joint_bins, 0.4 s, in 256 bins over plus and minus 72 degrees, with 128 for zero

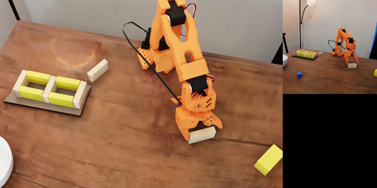R joints -32 7 22 48 89, 189 121 27, 19 8 -98, 46 -89 1, 69. Camera 529 74 700, -52 -11 -84, -21 98 0

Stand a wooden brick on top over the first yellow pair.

128 128 128 128 128 156
